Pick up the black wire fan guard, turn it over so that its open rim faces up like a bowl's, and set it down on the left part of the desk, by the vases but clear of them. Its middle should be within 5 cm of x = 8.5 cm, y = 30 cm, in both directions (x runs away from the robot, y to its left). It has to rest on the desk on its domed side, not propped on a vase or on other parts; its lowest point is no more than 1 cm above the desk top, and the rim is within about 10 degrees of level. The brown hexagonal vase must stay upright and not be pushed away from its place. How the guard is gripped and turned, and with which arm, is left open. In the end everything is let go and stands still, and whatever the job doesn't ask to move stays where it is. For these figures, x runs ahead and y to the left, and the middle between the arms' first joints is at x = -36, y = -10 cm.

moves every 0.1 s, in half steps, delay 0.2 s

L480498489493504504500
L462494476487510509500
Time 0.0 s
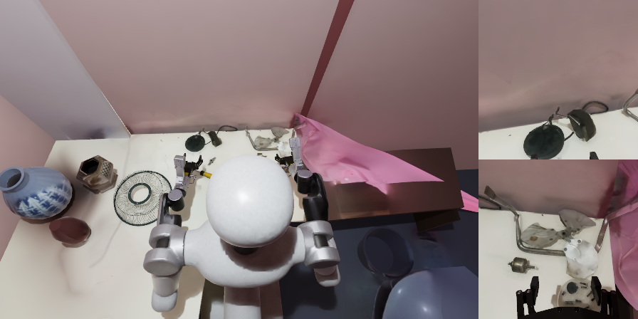C563 R557770391487558581599500516070e583759266 L442768388514528595599499486069e427757247

L424486457479516518500
L401488441470522523500
L385488439469524527471
L387494440468524529471
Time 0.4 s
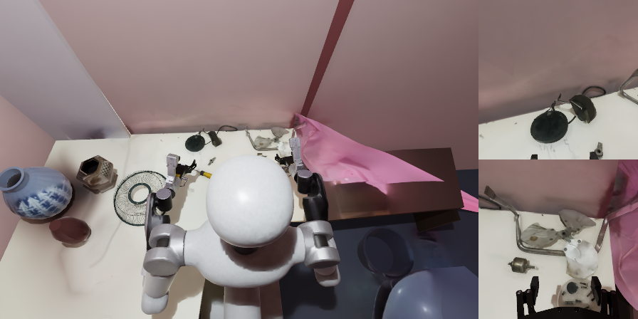C563 R557770391487558581599500516070e583759266 L433768381521541589597503476069e417752245

L389502440466524529481
L393508439464524528500
L398512444464524528500
L404516448465524526500
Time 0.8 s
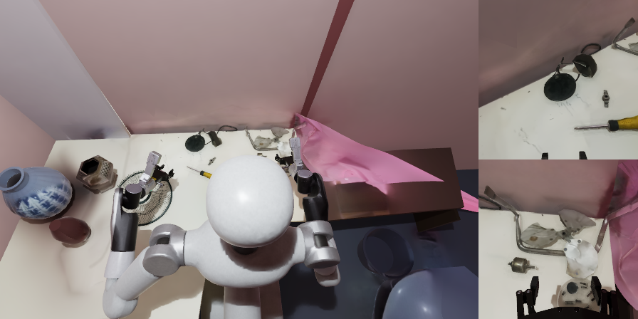C563 R557770391487558581599500516070e583759266 L411767368526565571589512456041e393736244

L411520452467524527500
L417522453465524526500
L428526458465526526500
L435526464465526526500
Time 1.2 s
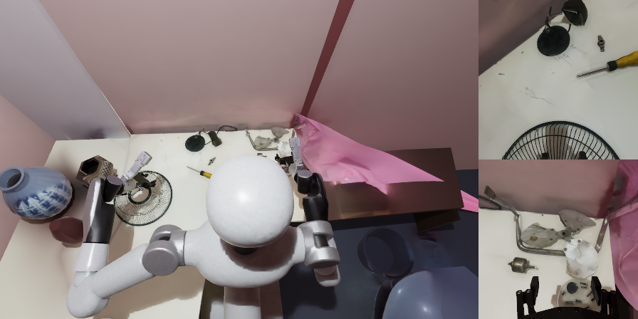C563 R557770391487558581599500516070e583759266 L393770357523585548577514438041e379716248

L448530469465524526500
L455532475465526526500
L470534480466526523500e483426578
L479530487470522522500
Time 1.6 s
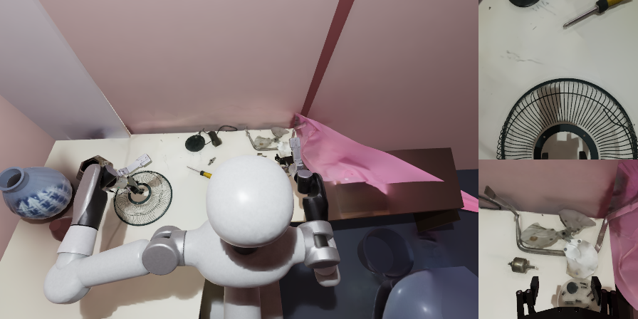C563 R557770391487558581599500516070e583759266 L380776349513597521562509422041e373701258

L490524491477516517500
L495516495485510511500
L498508500493504504500
L498504500
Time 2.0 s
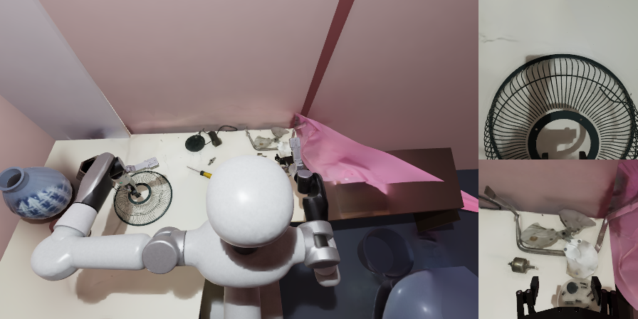C563 R557770391487558581599500516070e583759266 L377781347501600502550501413041e371690272

hold
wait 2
L500516500
L502532500
L500540498
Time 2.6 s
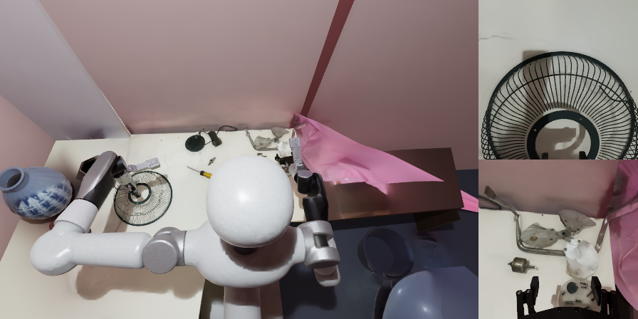C563 R557770391487558581599500516070e583759266 L376782347500600500549500413041e371688275

L499540498
L499530498
L499520496
L500512498500502502529
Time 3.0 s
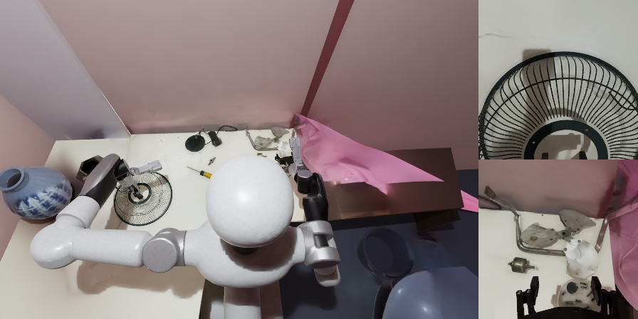C563 R557770391487558581599500516070e583759266 L377789347500600500549500413041e371687278

L500506498500502500529
L502502500500500500519
L502500500500500500505
hold
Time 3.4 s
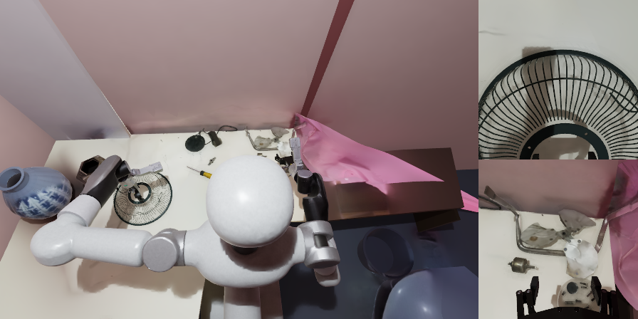C563 R557770391487558581599500516070e583759266 L376792347500600500548500412065e371687279

hold
R478494488504494501500 L509490498
R456490479507488504500 L517480496
R418486457513476507500 L533462498504498491500
R393482441518466509500e542470444 L543448502508496483500
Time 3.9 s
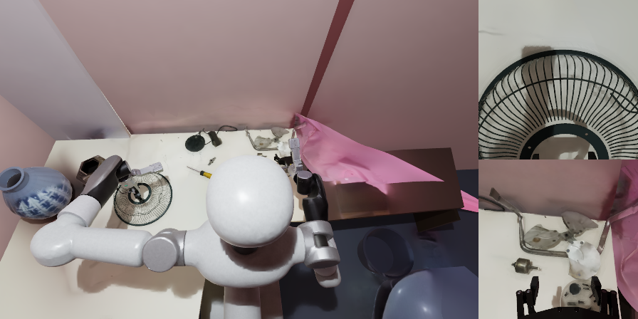C563 R554769390484556582598501519070e584758264 L377791346499600499548500412065e371687278

R381486430518462509500e548464446 L554434505516494469500
R382492428519462507500 L562424509522492460500
R380494428520460509500 L561424513523490456500
R378496425520458509500 L560424517523492456500
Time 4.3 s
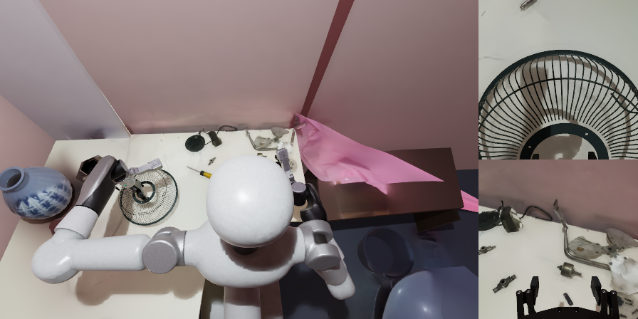C563 R532764380462542583591502541070e591754255 L387780345515599505551497414066e371693268

R382500426522458510500 L557426520523492456500
R384502428522456512500 L557428520523490456500
R391506432522456510500 L554434521521490456500
R397500440524458510500 L554438523521492456500e508510475
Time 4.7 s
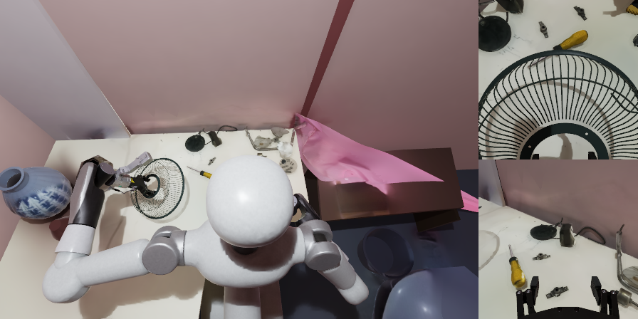C563 R507761366435523573575499567070e596750252 L399766348545587522555493417066e373702256

R402500445524458510462 L550442524521492456500e505502479
R407500451524458512462 L544452521519492457500
R415500459526458512473 L546458522519492457500
R420500464526458512492 L548458522521490458500
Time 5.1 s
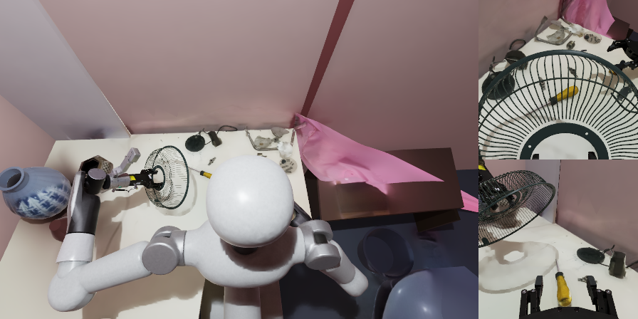C563 R485761353414506551551490586050e595752259 L411754353568564536556487418066e375706251

R427498472526458511500 L546462522521490458500
R431496477526458511500 L549464520521492456500e510522494
R444494486524462510500 L545472517518494459500e507520498
R452492493524464512500 L540484514515494463500
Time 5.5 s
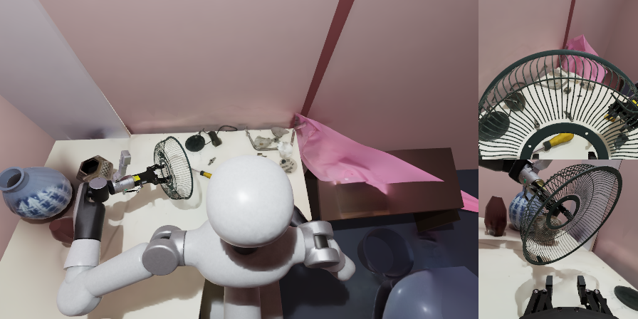C563 R470761344404493525526479594033e590757269 L420747357580538547557481420066e377712248

R467494498517474508500 L528488511512494474500
R478494505511484505500 L519490507508496483500
R489496502506492501500 L509490504506498491500
R495498503 L504492501
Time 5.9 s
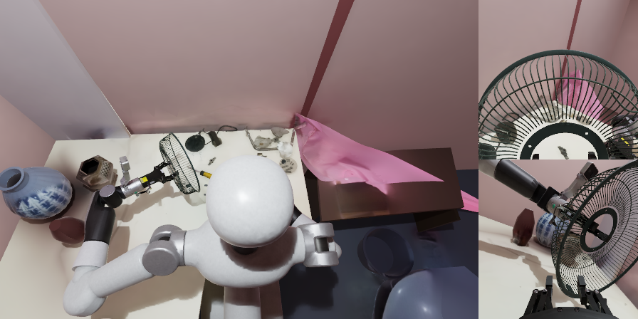C563 R460760341401483497504465593033e581759284 L428743360584511554555476420066e379717248

L500494502
L500494502
L501494502
L501494502
L500496500
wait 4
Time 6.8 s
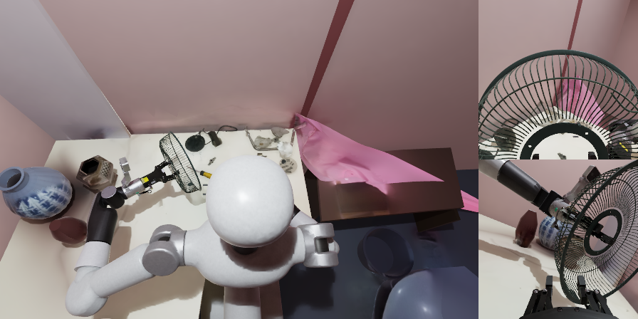C563 R459759342402483495502463593033e579760287 L429742360583507555555476420066e380719248

R490496498
R480494497500502498500
R468490496
R460488494
R466490496502500500488
R478494499502500500488
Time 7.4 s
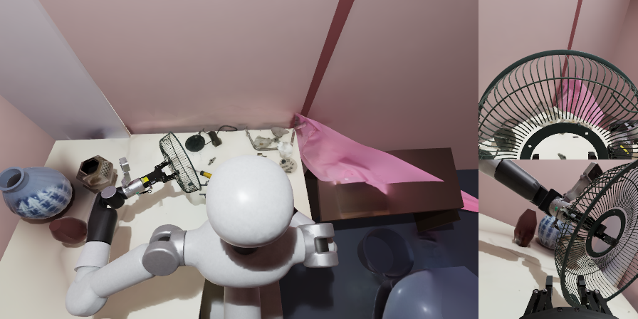C563 R455758341401484496502463593033e577760287 L429742360583507555555476420066e380719248

R489498502500500500471
R496500501500500500477
R498500501500500500488
R500500500500500500490
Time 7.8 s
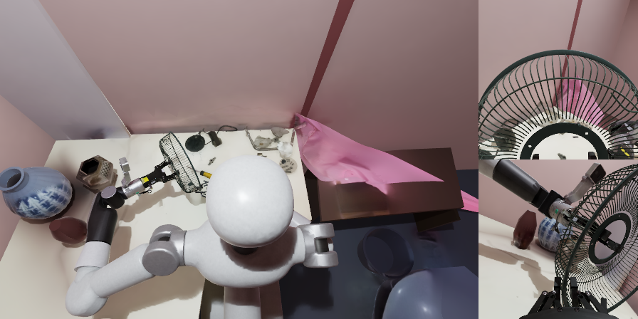C563 R451757341401484496502463593012e574761288 L429742360583507555555476420065e380719248

R500498500500500500490
R500498500500500500490
L502502500498500500496
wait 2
L500502500
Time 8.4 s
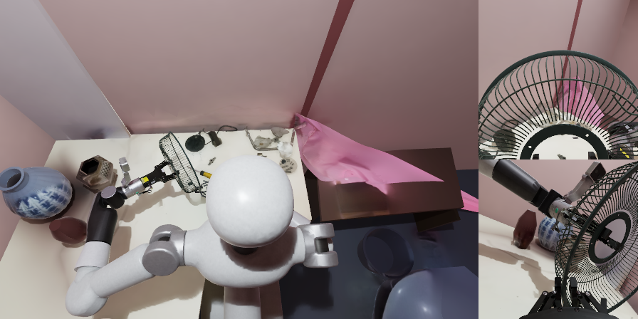C563 R450758341401485496502463593012e574761288 L429741360583507555555476420064e380719248

L489500493500500500490
L479498487500500500490
R496502507506500493490 L461498476500500500494e500484482
R491504512512498486491 L450496467e502480476
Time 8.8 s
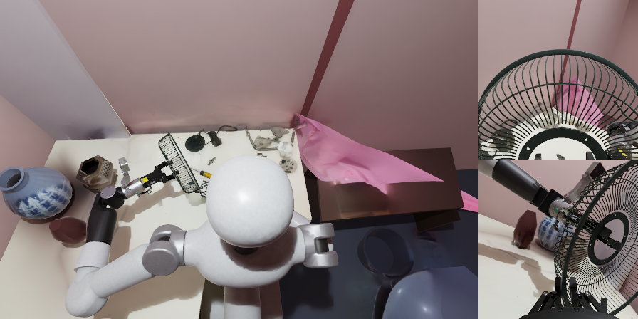C563 R450757341401485495502463593011e574761288 L429741359584507554554476419057e380718247

R484506525522496477492 L440490452497494505500
R479512536528496468492 L434484441494488507500
R478512540531496464492 L431476428492484508500
R475504535533492465492 L428470417491482510500
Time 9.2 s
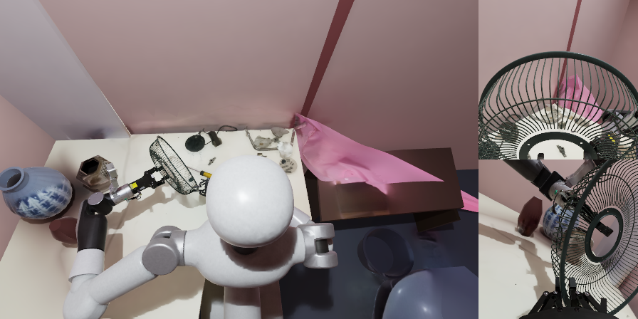C563 R448760344400499492494453588010e573759294 L418739351582509556556476421053e382715240

R475504535533492465492 L437466419493482511507e545458418
R476506538533494467492 L450470426493484511507e542452430
R477512536531494466492 L470480445492490506515
R477514536531494464492 L479486466495492503511
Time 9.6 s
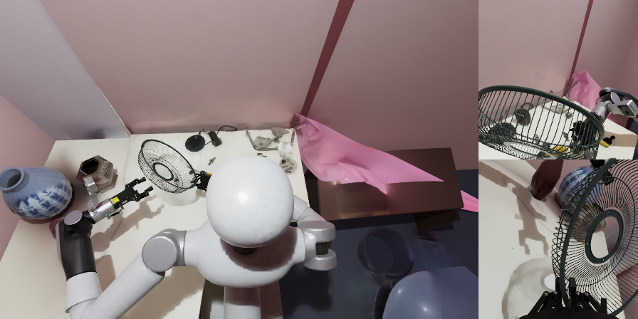C563 R444764351404528491475438575010e570754307 L406733336575517564566476429057e390711225

R475514533533492465492 L490492483498496501507
R476514531533492465492 L495498495
R478518532531494464492
R478520530531494464492
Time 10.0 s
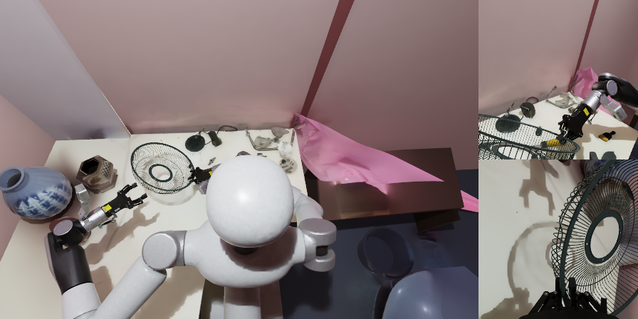C563 R440769357416554496454433558010e564747319 L402730330571521567570476433069e395707219

R479526528531494464492 Le496488499
R478526523531492464492 Le496488499
R480530522532492462492e446440543
R479532520533494465492e443438538
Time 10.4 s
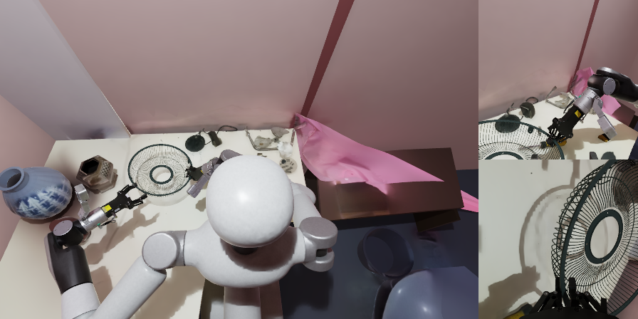C563 R437776363433574507434437541010e555739328 L402730329571521567570476433069e394706218

R482532522530494468492
R484534517525494473492
R485534511514498485492
R485532504
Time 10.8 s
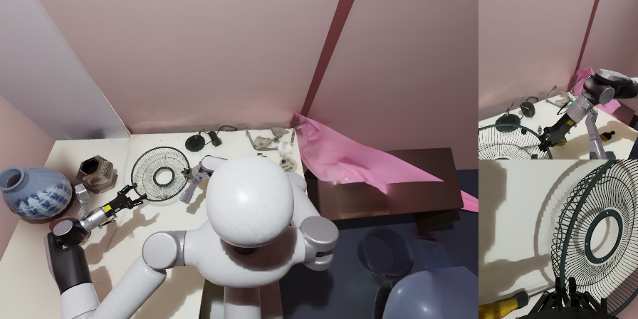C563 R434783367452585522418448525010e545729333 L402730329571521567570476433069e394706218

R493528504e489492502
R498526501e493492502
R501512506
R501506502
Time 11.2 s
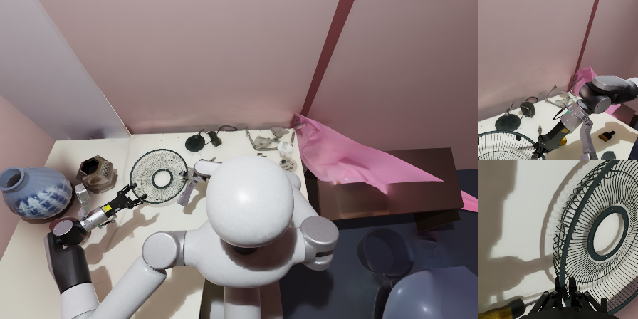C563 R431788368455586524416450523010e540728333 L402730329571521567570476433069e394706218

hold
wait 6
R503498505496502501492
R504494509491504502492
R502494517491506504492
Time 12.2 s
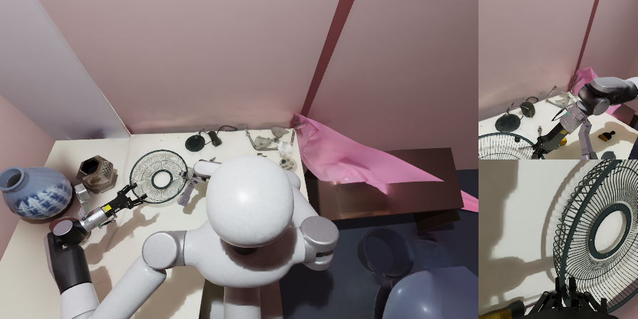C563 R431790368456586524416451523010e539727333 L402730329571521567570476433069e394706218

R501496523493506504492
R500502518495504503492
R500506510
R499504504
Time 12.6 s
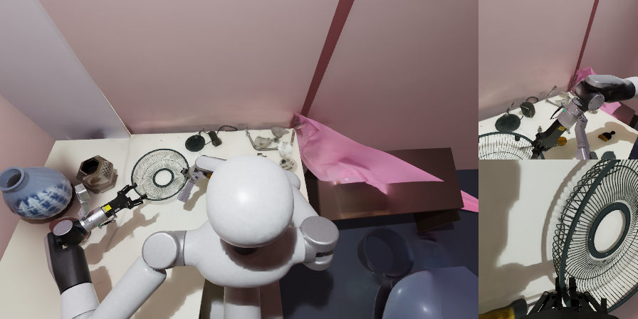C563 R432790371456587521417451528010e539727333 L402730329571521567570476433069e394706218

hold
hold
hold
hold
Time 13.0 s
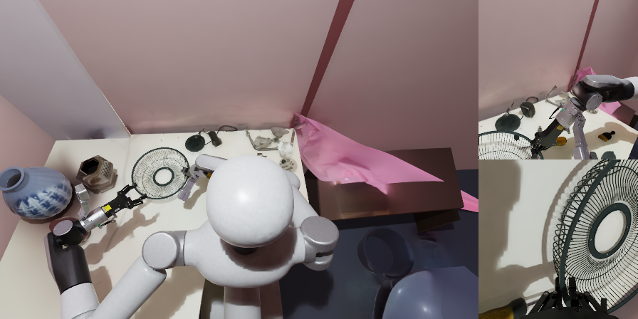C563 R432791372456587521418451529010e538727333 L402730329571521567570476433069e394706218

hold
R498500500500500502530
R498502500500500502530
R500500500500500500524
R501500502500500500507
R506486499
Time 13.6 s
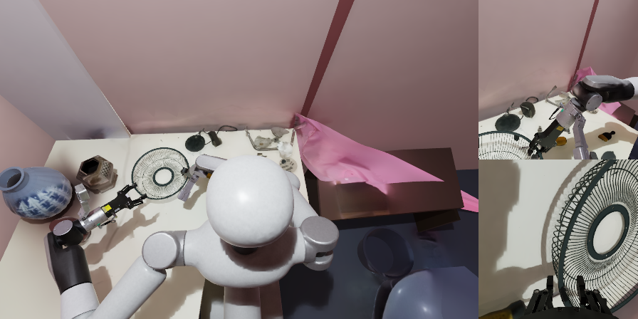C563 R432791372455587521418450529034e539727333 L402730329571521567570476433069e394706218

R514474495
R522454493
R527442492e538470524
R529426493502500500532e540458528
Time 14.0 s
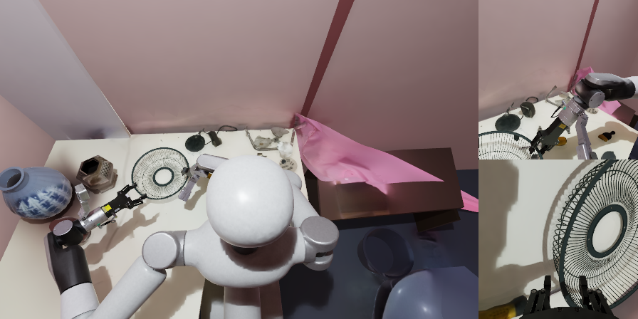C563 R434788370455587520418451529038e541726334 L402730329571521567570476433069e394706218

R532418493504500499532
R522434495502500500522
R513454499502500500506
R508478502e509470513
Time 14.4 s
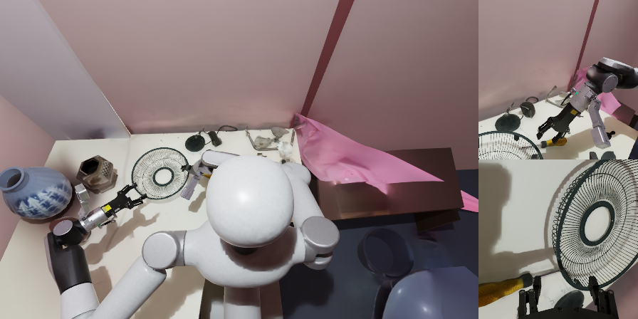C563 R439774368455587520418451529066e548720338 L402730329571521567570476433069e394706218

R501492502e506476510
R504498507
hold
hold
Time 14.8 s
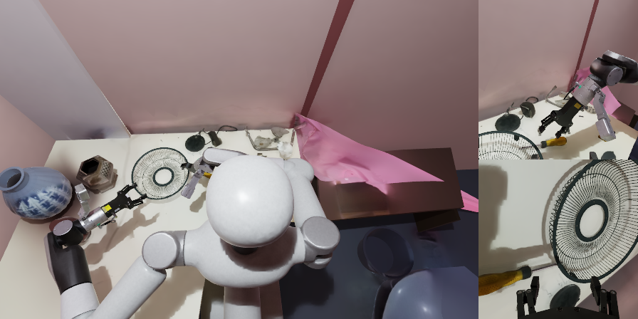C563 R440770368455587520418450529069e550716340 L402730329571521567570476433069e394706218

hold
hold
hold
hold
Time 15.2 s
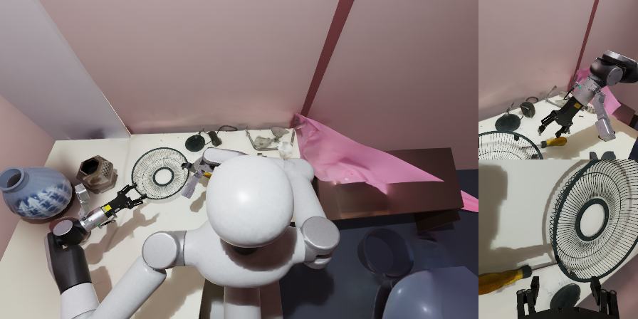C563 R440770368455587521418451529069e550716340 L402730329571521567570476433069e394706218

hold
hold
hold
hold
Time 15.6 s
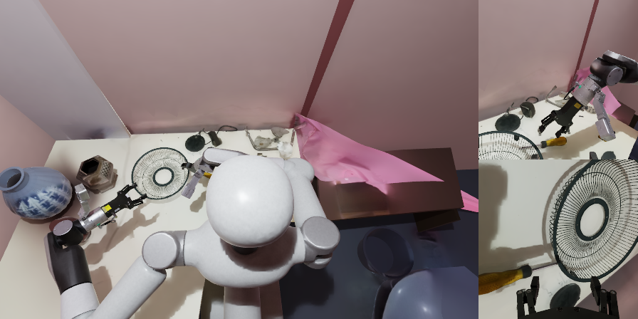C563 R441770368455587521418451529069e550716340 L402730329571521567570476433069e394706218

hold
hold
hold
hold
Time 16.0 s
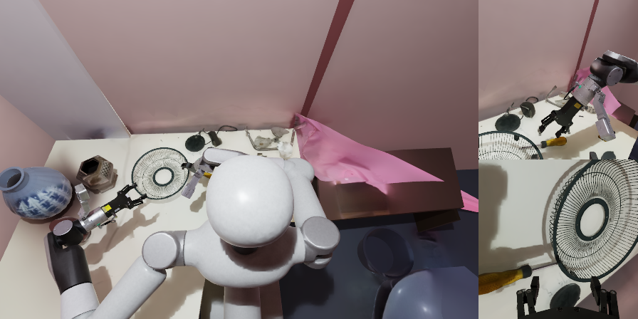C563 R441770368455587521418451529069e550716340 L402730329571521567570476433069e394706218

done
